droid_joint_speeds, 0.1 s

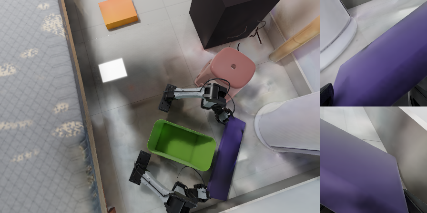R joints -7 146 51 76 -23 -28, 499 -255 66, 91 28 -30, 37 -86 34, 61. L joints 11 146 50 78 30 35, 488 275 77, 91 -32 -27, -41 -81 -42, 76. Camera 47 -11 1180, -7 18 -98, 93 36 0

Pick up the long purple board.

[-0.08, -0.07, 0.01, -0.06, 0.21, -0.45, 0.25, 0.07, -0.03, 0.00, -0.05, -0.08, 0.60, 0.18]
